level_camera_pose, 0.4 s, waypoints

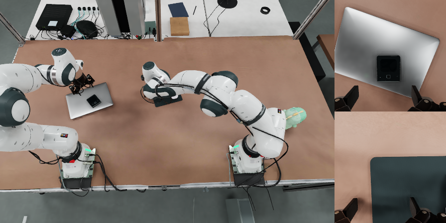R -79 1204 704, 5 100 1, 95 -5 29, 89. L -517 1049 655, 0 100 0, 74 0 67, 89. Camera 1208, 1 90 44, 100 -1 0
R480801426505600501595495529089 L371762414500600500574500567089

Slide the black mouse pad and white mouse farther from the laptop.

R486802428505600501596495529090 L371762414500600500574500567090
